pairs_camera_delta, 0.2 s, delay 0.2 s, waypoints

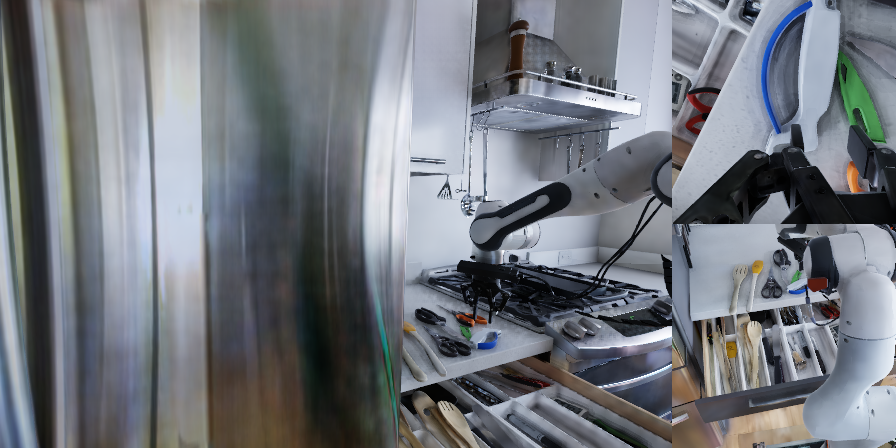R 439 279 970, -4 100 9, -80 -8 60, 38. Camera 427, 2 -99 -10

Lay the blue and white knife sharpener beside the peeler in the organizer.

position x=-9 y=-8 z=-19 rotation rx=+0.2 ry=+1.2 rz=-0.9 grip=-1
